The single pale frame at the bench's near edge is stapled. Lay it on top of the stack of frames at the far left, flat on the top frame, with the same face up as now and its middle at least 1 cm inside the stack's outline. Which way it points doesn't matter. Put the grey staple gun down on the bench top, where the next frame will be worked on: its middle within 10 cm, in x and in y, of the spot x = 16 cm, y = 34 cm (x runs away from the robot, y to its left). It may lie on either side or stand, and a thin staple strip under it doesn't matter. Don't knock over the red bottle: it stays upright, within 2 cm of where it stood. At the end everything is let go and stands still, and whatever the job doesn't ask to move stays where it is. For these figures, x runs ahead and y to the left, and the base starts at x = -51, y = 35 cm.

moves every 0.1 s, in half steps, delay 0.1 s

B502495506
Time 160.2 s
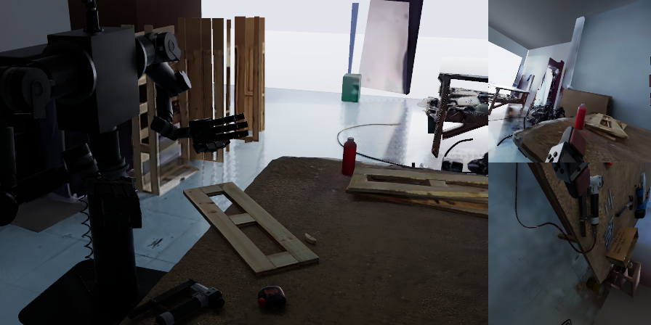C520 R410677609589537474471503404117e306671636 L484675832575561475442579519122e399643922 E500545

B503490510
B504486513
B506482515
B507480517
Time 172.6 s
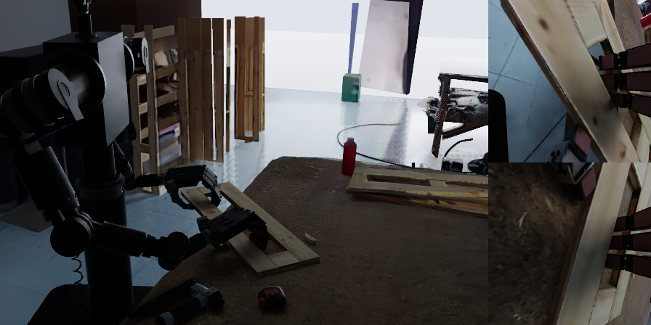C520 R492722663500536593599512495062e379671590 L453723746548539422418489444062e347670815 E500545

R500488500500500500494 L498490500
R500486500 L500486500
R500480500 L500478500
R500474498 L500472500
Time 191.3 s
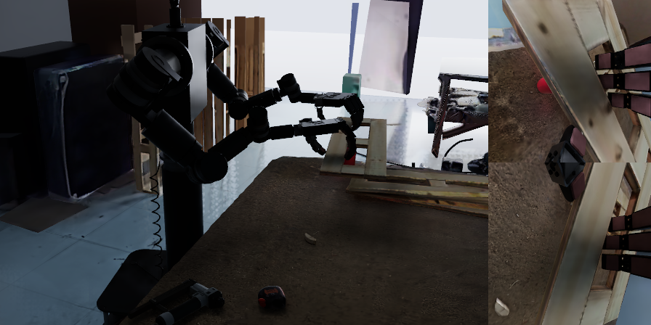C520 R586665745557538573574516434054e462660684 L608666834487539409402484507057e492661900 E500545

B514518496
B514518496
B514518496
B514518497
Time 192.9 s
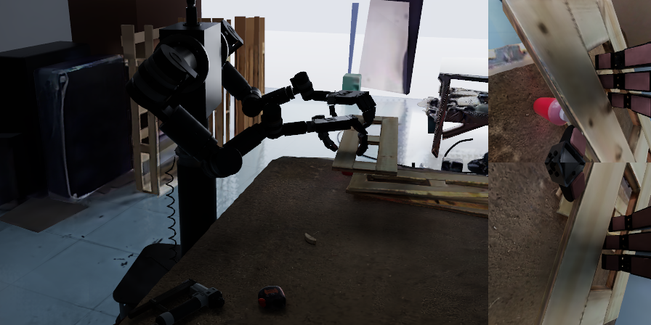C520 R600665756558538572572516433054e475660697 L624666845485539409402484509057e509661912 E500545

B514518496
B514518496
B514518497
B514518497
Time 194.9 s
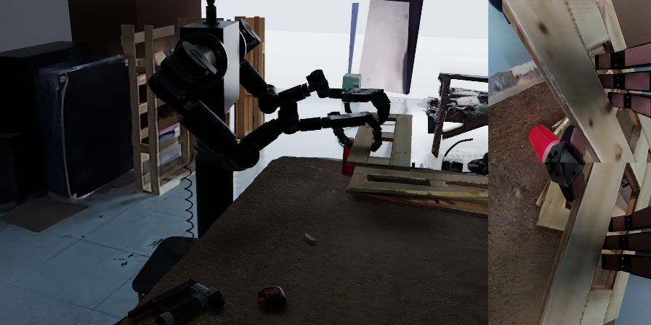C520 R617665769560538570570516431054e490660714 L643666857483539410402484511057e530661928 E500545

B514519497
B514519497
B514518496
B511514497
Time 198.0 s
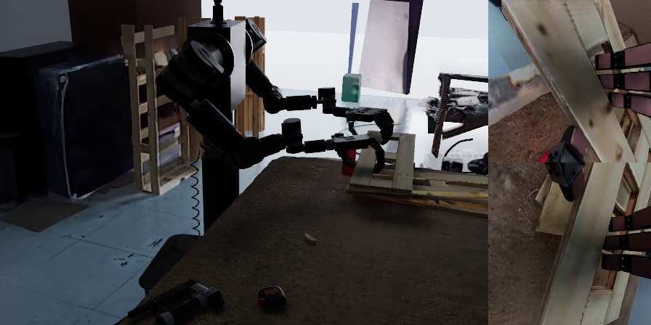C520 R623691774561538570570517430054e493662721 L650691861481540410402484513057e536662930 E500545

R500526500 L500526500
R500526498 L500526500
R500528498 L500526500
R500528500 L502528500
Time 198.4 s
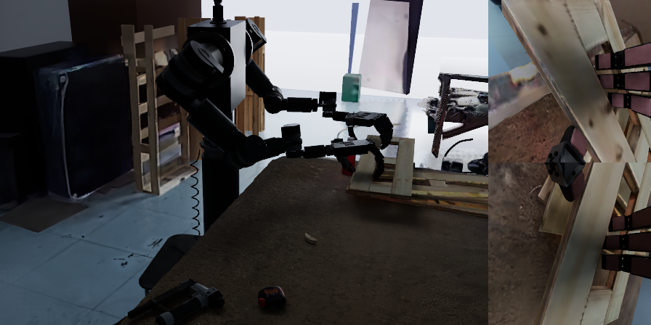C520 R623697774561538570570517430054e493661722 L650697861481540410402484513057e537661929 E500545

R500518500 L502518500
R500518498 L500518500
R500524498 L500524500
R502526498 L502524500
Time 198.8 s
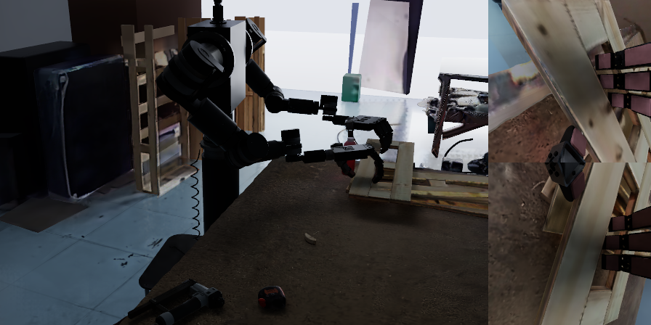C520 R622702774561538570570517430054e494661723 L650702861481540410402484513057e539660928 E500545

R502522500498500500507 L502520500
R500520498498500500507e494498522 L500520500
R500512500500500500514e490500522 L500514500500500500517
R498510500500502500513 L500506498500500500517
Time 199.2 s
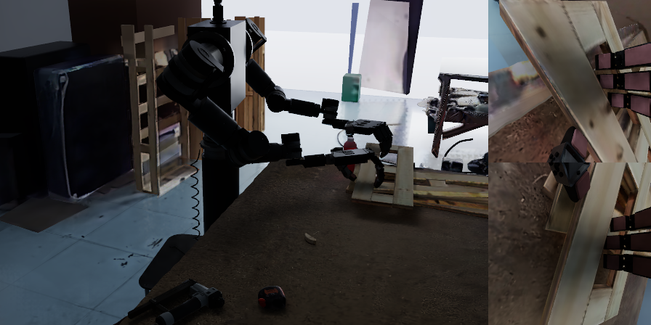C520 R623706773561538570570516430065e495660725 L650707862481540410402484513062e540659928 E500545

R496504501498500500520 L498500500500500500521
R494500501498500500514 L496498501500500500515
R492498502500500500517 L492498502500500500518
R490496502500500500513 L491496504500500500513
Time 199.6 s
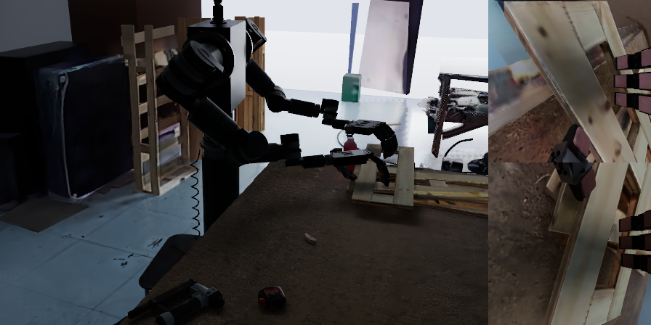C520 R622706774561539569570516430093e493660727 L650707861481539410402484513093e540660928 E500545

R492486502500500500505 L493486504
R494476501 L494478501
R496476501 L494478501
R496476501 L496476503
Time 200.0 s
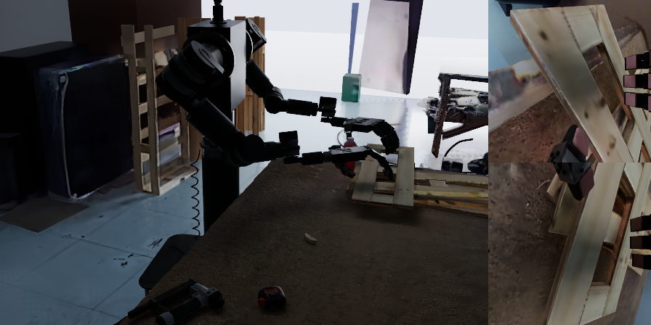C520 R621703774561539569570515430101e491662726 L648703862481539410402484513101e537661929 E500545

R496474501 L498474502
R498474498 L498474500
R498474498 L498474500
R498472500 L498474502e496502519
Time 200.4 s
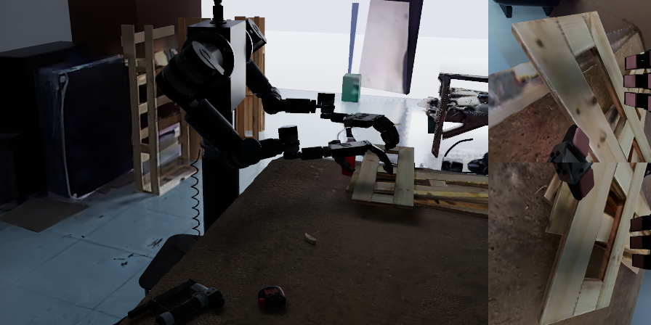C520 R620697774561539569570515430101e489663725 L648697862481539410402484513101e535662930 E500545

R498472500 L498474502e496502519
R500484500 L498486500
hold
hold
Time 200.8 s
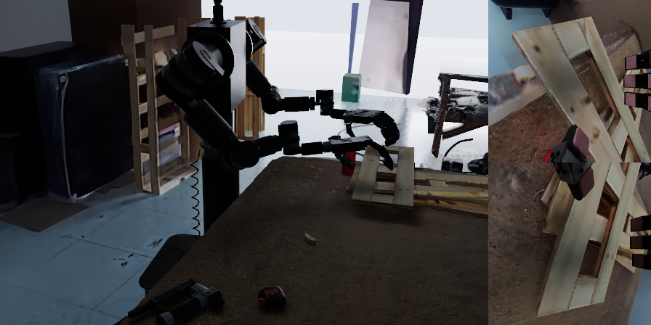C520 R620693774561539569570516430101e488663725 L648693862481539410402484513101e534663933 E500545

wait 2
L502492508e499500506
L499472527e496500519
L496450548e489502535
L491432563e486500548
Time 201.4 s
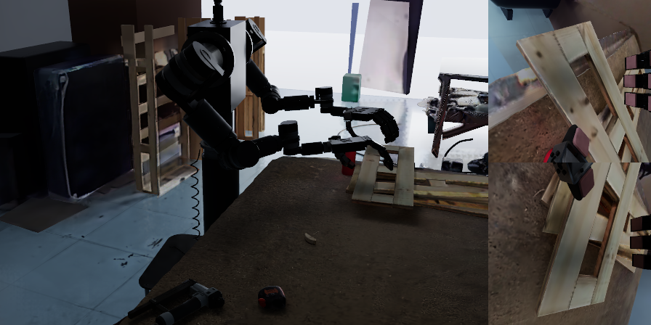C520 R620693774561539569570516430101e488663725 L647689865481539410402484514101e533663936 E500545

L486420568e483500555
L479420566e481498555
L475426556e480496551
L479442543e484496540
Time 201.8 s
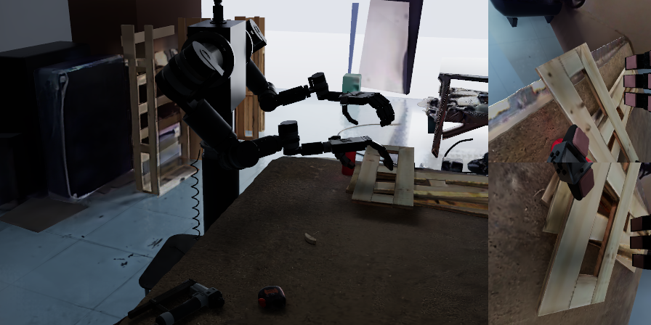C520 R620693774561539569570516430101e488663725 L643672878481539410402484514101e530663946 E500545

L485464526e489498525
L494486509e494500509
hold
hold
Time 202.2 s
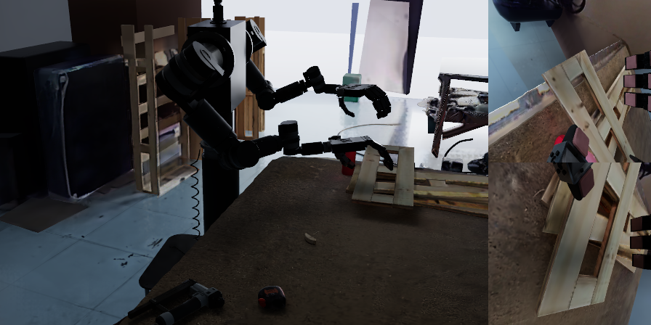C520 R620693774561539569570516430101e488663725 L641666883481539410402484513101e528662951 E500545

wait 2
B500497495
B499492490
B497488486
B496484483
B495481481
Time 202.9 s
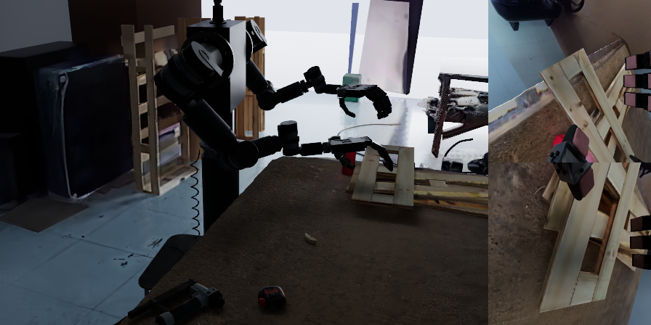C520 R619693771562539569569516429101e486663724 L641666880480539410402484514101e529662949 E500545

B494480480
B494480480
B493480479
B493480479
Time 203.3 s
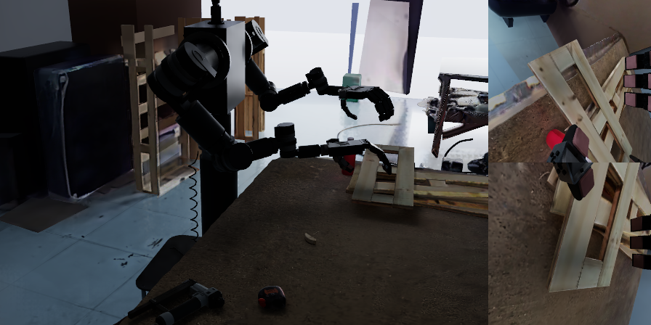C520 R616693762564539567567516427101e482663719 L641666870478539411403484518101e532662943 E500545

B493480479
B493479479
B493479479
B493479479
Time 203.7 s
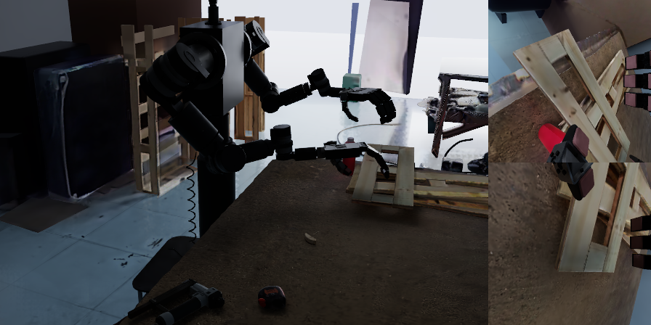C520 R611693753566539564564516425101e476663714 L640666860475539412403484521101e533662936 E500545

B493479479
B493480479
B493480479
B493480479
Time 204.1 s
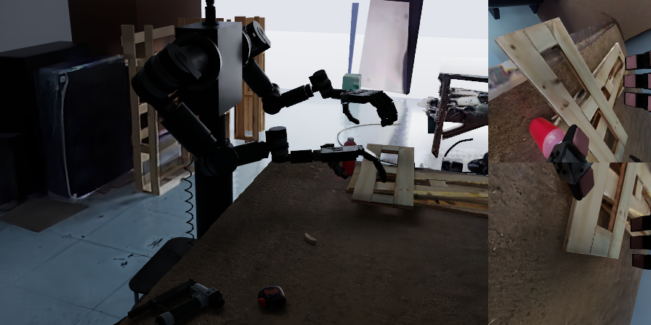C520 R607693743568539562562516423101e470663709 L639666849472539413404484524101e535662929 E500545

B493480479
B493479480
B493479479
B493479479
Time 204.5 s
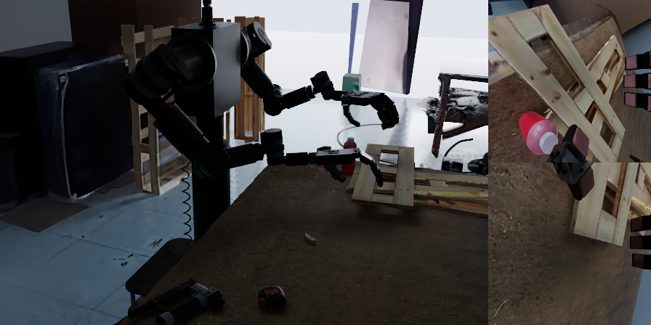C520 R602693734570539560559516421101e464663705 L638666839469539414405484527101e536662922 E500545

B494484484
B495489489
B496493493
hold
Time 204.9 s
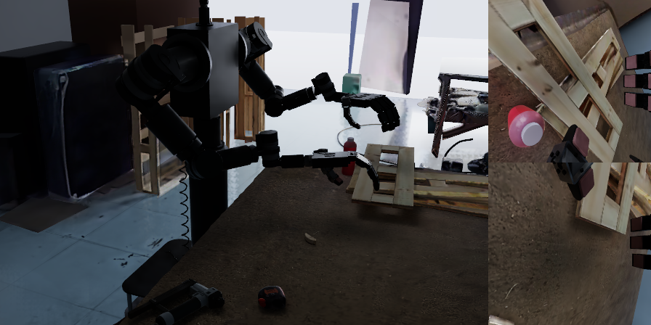C520 R597693727572539558557516419101e459663701 L637666830466539415406484530101e537662916 E500545

hold
hold
hold
hold
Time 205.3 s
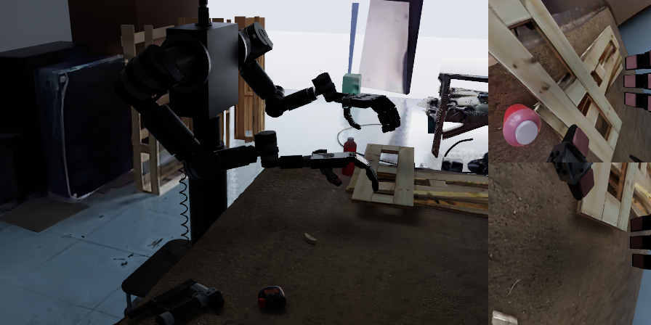C520 R596693725572539557556516419101e457663700 L636666828465539415406484531101e538662915 E500545

hold
R497504488504502500500e494502496
R488514455512504504500e479510485
R477526408518508506500e459520469
R464528359523514504500e443524456
R450520319523518499500e428526445
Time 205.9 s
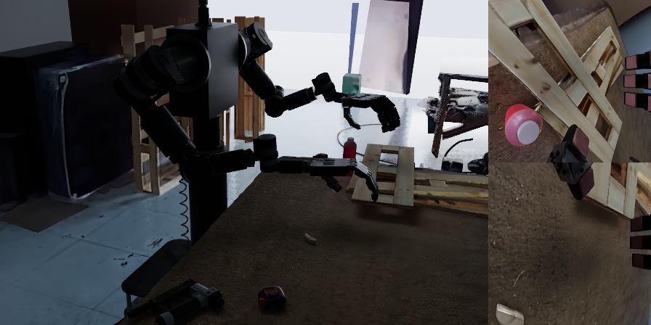C520 R594696712574534558552526419101e452666696 L636666829466539415406484530101e537662916 E500545

R436506287522520495500e416524437
R419486267516522491500e409518433
R409464263507522486500e407510434
R402448278500518485500e411504439
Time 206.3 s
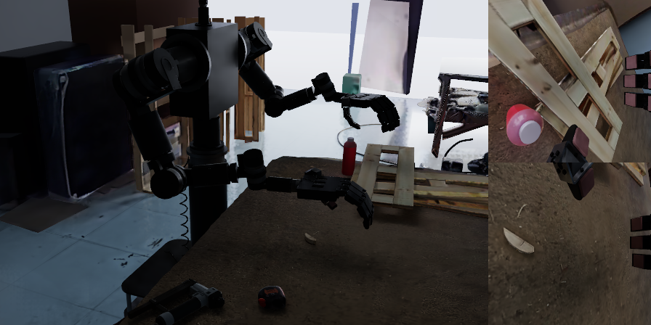C520 R580694667583522551542535416101e435670683 L636666830466539415406484530101e537662916 E500545

R407440311495514487500e421498448
R424444358492510490500e440494459
R452464418493506494500e464496476
R482488471e485498491
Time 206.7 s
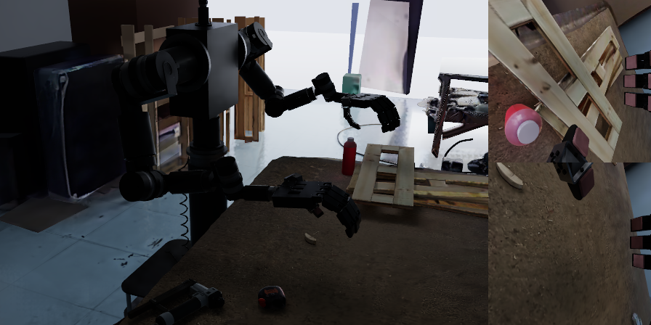C520 R562683632589516542537528412101e420670673 L636666829466539415406484531101e538662915 E500545

R496498495
hold
hold
hold
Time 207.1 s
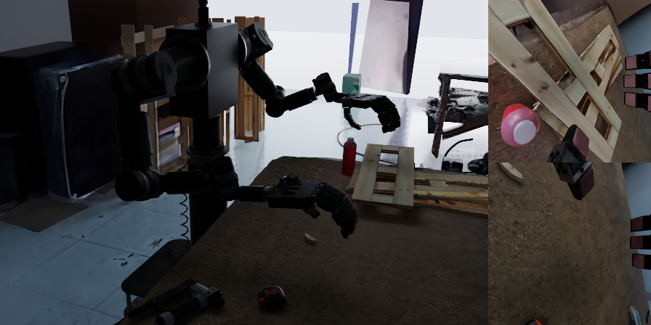C520 R559682629590516541536527411101e417670672 L636666828465539415406484531101e538662915 E500545

hold
R496502495e495498493
R480510484501500502500e487498499
R458522467502502504500e473500509
R437530452e463500515
R415540440502504506500e454498519
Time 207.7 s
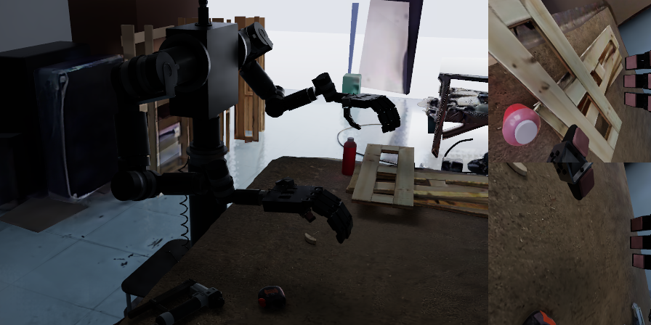C520 R554685625589517541536528411101e414670673 L636666828465539415406484531101e538662915 E500545

R392546427504506505500e443496519
R366552416496506510500e436494524
R347554415502506510500e430490524
R331552417496506512500e427486523
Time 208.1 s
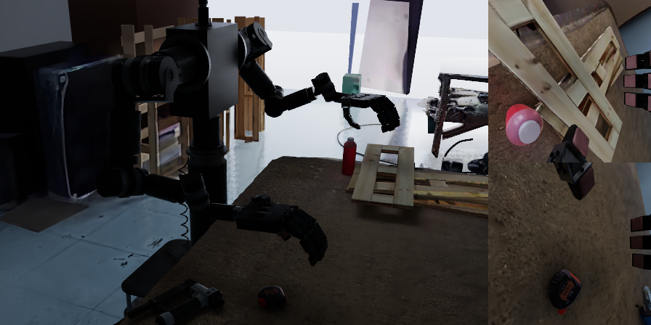C520 R531695610590521539532531411101e402668677 L636666830466539415406484530101e537662916 E500545

R317546420494506513500e425480522
R309540428495506515500e426478521
R306532436494506517500e428474518
R312522446491506516500e431472517
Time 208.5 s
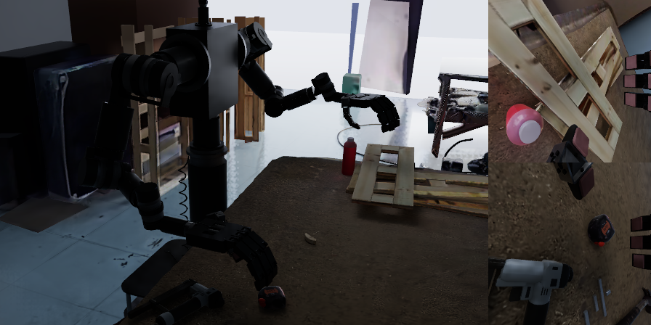C520 R492704594588531535526530408101e387664681 L636666830466539415406484530101e537662916 E500545

R323512457493504516500e437472515
R344504470495502515500e446474511
R370498477494502513500e456476509
R405496484495502509500e468482506
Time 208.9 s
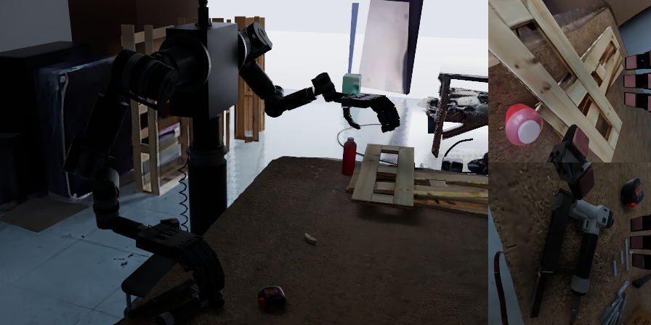C520 R457705586585543532521528406101e375659684 L636666829466539415406484530101e537662915 E500545

R445496492498502505500e483490505
R480498498e493496503
R496500500
hold
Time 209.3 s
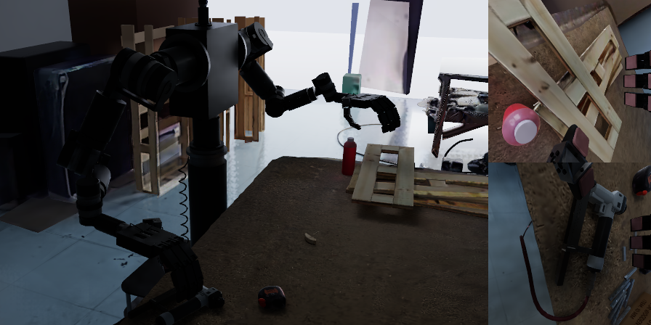C520 R445705584584546530518527406101e371657685 L636666828465539415406484531101e538662915 E500545

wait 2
R500506496500498500511
R499512492500498500511
R500516489500498500509
R501522487500498500505
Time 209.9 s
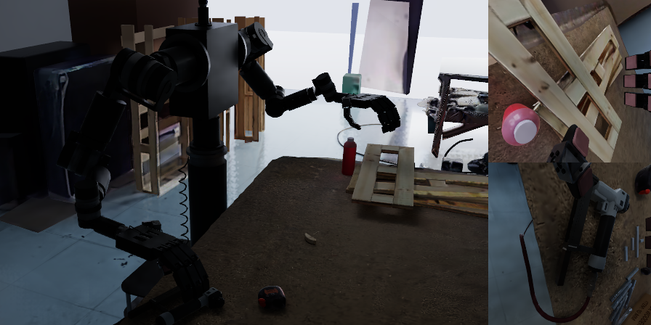C520 R445707583583546531519527406114e371657684 L636666828465539415406484531101e538662915 E500545

R500516489
R500518494
R501524497
R501516497
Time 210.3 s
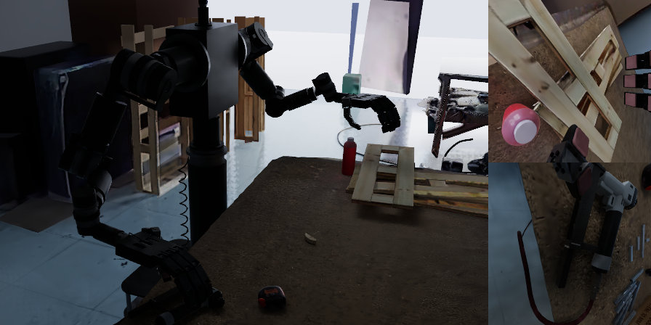C520 R445712582583546531520527406117e374658681 L636666828465539415406484531101e538662915 E500545

R502518499
R500524500
R500518500
R502518499
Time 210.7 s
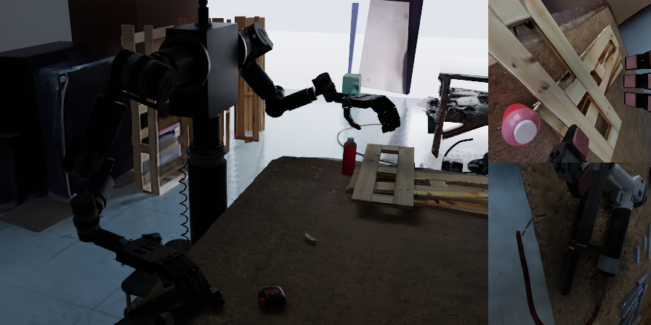C520 R445716581583546531520527406117e376659680 L636666828465539415406484531101e538662915 E500545

R502524499
R501516497
R506508493500500500487
R511508489500500500487
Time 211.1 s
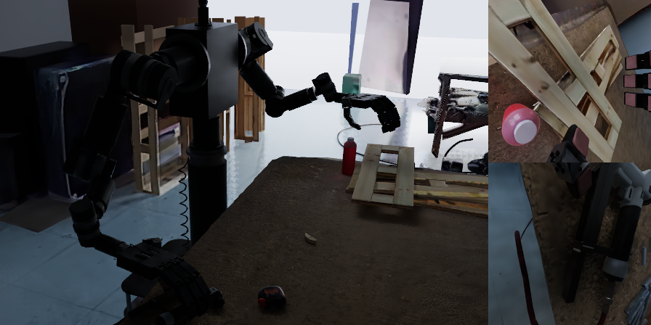C520 R445720581583546531520527406110e378660678 L636666828465539415406484531101e538662915 E500545

R511506491500500500495
R511502491500500500493
R506500493500500500495
R501498497500500500494
